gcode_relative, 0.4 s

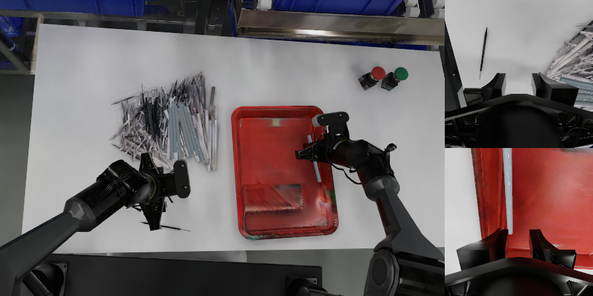R 370 -317 57, 32 10 -94, -27 96 1, 27. L 213 66 77, 3 -22 -98, 97 23 -2, 40. Camera 149 23 863, 23 -12 -97, 7 -99 14

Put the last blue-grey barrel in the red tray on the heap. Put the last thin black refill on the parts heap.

T1 G91 G1 X-0.6 Y-0.6 Z-4.0 A-0.2 B0.0 C-0.4 S27.6
T2 G91 G1 X-51.1 Y-11.9 Z-19.8 A0.1 B0.3 C-11.5 S40.2
